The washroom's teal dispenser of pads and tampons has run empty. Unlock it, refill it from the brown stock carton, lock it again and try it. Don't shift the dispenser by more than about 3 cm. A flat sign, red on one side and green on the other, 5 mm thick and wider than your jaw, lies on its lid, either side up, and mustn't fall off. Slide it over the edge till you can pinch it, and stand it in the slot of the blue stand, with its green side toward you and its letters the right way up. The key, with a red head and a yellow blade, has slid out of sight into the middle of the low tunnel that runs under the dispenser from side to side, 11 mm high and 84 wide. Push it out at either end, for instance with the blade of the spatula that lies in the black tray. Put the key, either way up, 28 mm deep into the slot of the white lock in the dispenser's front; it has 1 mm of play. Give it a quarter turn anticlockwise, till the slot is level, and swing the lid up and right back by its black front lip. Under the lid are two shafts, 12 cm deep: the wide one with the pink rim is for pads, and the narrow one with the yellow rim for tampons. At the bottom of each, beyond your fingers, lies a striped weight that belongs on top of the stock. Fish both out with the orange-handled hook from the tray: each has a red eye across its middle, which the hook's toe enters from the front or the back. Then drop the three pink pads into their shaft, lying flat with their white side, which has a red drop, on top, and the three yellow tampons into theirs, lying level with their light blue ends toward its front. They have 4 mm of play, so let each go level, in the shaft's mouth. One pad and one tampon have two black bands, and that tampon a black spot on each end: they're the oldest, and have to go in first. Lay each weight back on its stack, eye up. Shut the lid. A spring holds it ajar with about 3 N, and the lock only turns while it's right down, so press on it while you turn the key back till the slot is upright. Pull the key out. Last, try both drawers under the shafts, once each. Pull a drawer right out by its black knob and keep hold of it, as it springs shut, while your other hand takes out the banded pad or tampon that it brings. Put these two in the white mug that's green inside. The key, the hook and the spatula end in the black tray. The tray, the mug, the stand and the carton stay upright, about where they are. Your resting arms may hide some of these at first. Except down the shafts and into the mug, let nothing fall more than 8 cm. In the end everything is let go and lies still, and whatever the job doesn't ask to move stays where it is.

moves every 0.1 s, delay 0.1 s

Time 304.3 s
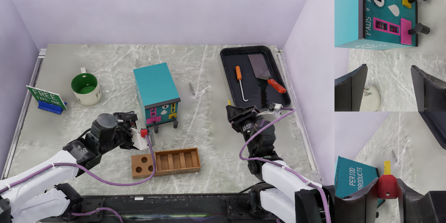C560 R567710377492519598569572491027 L480708358561547564527563428064

R563515551492497456490 L488488497470455479500
R562515555492498457490 L489487497473453479500
R558514561492497459490 L489486498478450479500
R557513565492497460490 L490485499481447479500
R549512566495497466490 L490485500487445479500
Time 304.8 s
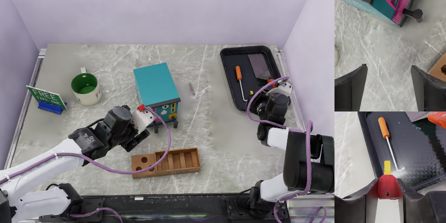C560 R591721397507535593593531481027 L475711353535567566571527435064

R544514564497498470490 L491484501491443479500
R529521548499499479490 L493484501497449481500
R518525537502499486490 L496484501500455482500
R511523522503499491490 L501482504504469486500
R508517517504499494490 L505481507506480488500
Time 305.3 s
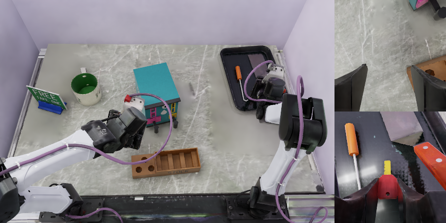C560 R602735415514541590598504483027 L471714349505576565598509481064

R508504514505500496490 L508478511507488491500
R507497512505500497490 L509477512508493492500
R506497508503500497490 L510476513509495493500
R506497507 L510477514509497493500
R505497505 L510477514510498493500
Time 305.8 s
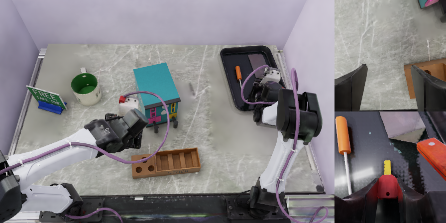C560 R603740417515538591599502483027 L470714347499577563600506493064

R505497505 L510476514510498493500
R505497505 L510478513509498494500
R505497505 L509481511508499494500
R505497505 L506487507505500495500
R503497504 L503494503503500497500
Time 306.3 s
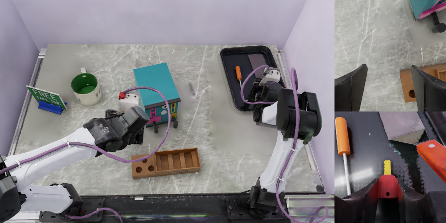C560 R603740418515538591599501484027 L472709350501573569600502495064

R502497502
L499503500
L499504499
L499504499
L498504498
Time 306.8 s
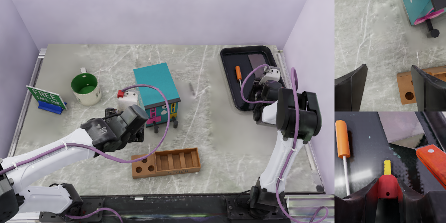C560 R603739419515537592599500484027 L473708351503570571600500496064

L498504498
L498504498
L498504498
L499504498
L499504498
R500498500 L499504498
L499504499
